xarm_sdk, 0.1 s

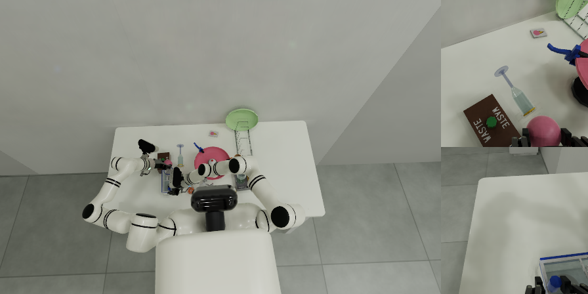R 288 226 85, 4 64 -77, 100 -8 -1, 27. L 399 237 166, 35 -37 -86, -58 -81 11, 44. Camera -187 -10 1438, 46 -3 -89, -9 -100 -1
right.set_servo_cartesian([288.2, 226.3, 85.0, -179.0, -40.0, 84.7])
right.set_gripper_position(340)
left.set_servo_cartesian([399.2, 237.1, 166.3, 172.5, -29.7, -31.8])
left.set_gripper_position(557)

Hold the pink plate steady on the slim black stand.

right.set_servo_cartesian([292.0, 207.5, 107.5, -180.0, -40.2, 85.3])
right.set_gripper_position(345)
left.set_servo_cartesian([401.6, 235.4, 168.5, 172.5, -30.1, -31.8])
left.set_gripper_position(0)
